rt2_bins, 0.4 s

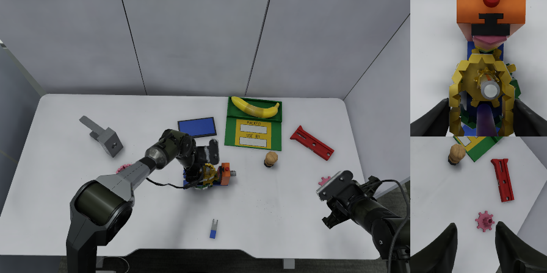R 238 -295 267, 60 4 -80, 59 -69 41, 33. L 349 38 73, 2 -26 -96, -100 -7 0, 56. Camera 17 27 952, 46 0 -89, 3 -100 2

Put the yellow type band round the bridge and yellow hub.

0 128 128 128 128 128 128 170 128 128 121 128 128 128 114
